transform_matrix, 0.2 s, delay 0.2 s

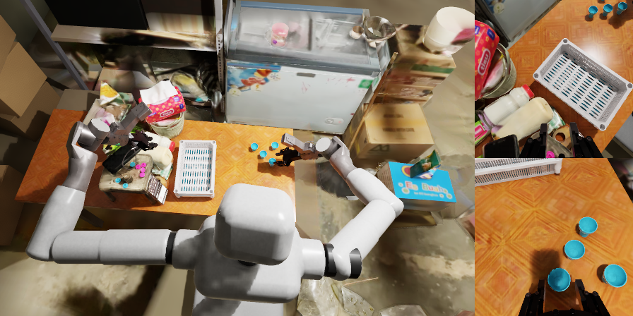R 500 -129 73, 12 69 -71, 98 -18 0, 40. L 413 385 304, 40 -42 -82, -72 -69 0, 29. Camera -125 30 1257, 46 2 -89, 7 -100 1
right matrix: 0.128 0.984 0.124 0.500 0.697 -0.178 0.695 -0.129 0.705 -0.002 -0.709 0.073; gripper: 0.040
left matrix: 0.564 -0.724 0.398 0.413 -0.592 -0.690 -0.417 0.385 0.576 0.000 -0.817 0.304; gripper: 0.029

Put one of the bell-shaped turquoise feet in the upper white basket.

right matrix: 0.123 0.985 0.118 0.504 0.693 -0.170 0.701 -0.114 0.711 -0.004 -0.704 0.040; gripper: 0.033
left matrix: 0.564 -0.724 0.398 0.413 -0.592 -0.690 -0.417 0.385 0.576 0.000 -0.818 0.304; gripper: 0.030
